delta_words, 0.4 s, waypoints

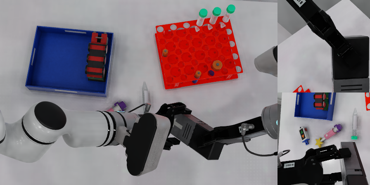R 137 689 93, -60 79 -12, 79 61 6, 31. L 84 727 130, 68 71 15, -31 47 -83, 63. Camera 932, 0 96 27, 100 0 0

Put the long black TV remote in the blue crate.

R left 8 down 12 away 7 tipaway 11 ccw 17 tipleft 2 close 31 L left 40 up 36 near 9 tipnear 12 ccw 7 tipright 2 open 1
